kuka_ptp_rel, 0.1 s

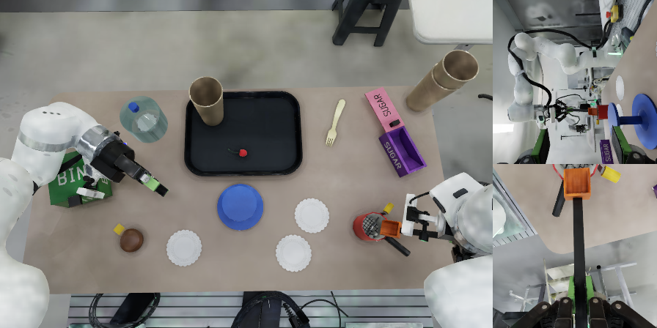R joints 7 -38 1 -146 -21 100 -60, 320 -454 216, -9 -36 -93, 96 -28 2, 14. L joints -17 31 24 -106 -66 56 -121, 436 191 163, -59 -81 0, 0 0 -100, 75. Camera 314 -17 875, 25 1 -97, -1 -100 -1

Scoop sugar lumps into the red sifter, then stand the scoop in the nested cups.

R: PTP_REL {A1 -0.03, A2 3.02, A3 -0.01, A4 3.92, A5 -1.74, A6 -0.41, A7 -1.41}
R: GRIP(0.0)
L: GRIP(74.9)
